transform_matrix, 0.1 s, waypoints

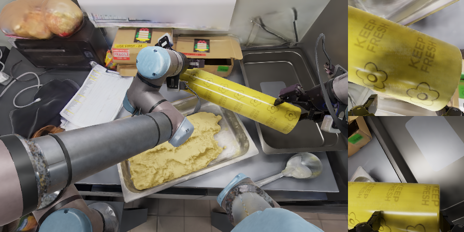R 380 -348 211, 15 30 -94, -43 -84 -33, 88. L 579 -15 211, 63 -31 -71, 20 95 -23, 87. Camera 81 2 769, 43 4 -90, 4 -100 -3
right matrix: 0.890 -0.430 0.149 0.380 -0.455 -0.839 0.297 -0.348 -0.003 -0.332 -0.943 0.211; gripper: 0.088
left matrix: -0.746 0.201 0.635 0.579 -0.006 0.951 -0.309 -0.015 -0.666 -0.234 -0.708 0.211; gripper: 0.087

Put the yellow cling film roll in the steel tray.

right matrix: 0.873 -0.458 0.167 0.372 -0.487 -0.820 0.300 -0.351 -0.001 -0.344 -0.939 0.212; gripper: 0.087
left matrix: -0.745 0.236 0.623 0.580 0.016 0.941 -0.338 -0.037 -0.666 -0.242 -0.705 0.212; gripper: 0.086
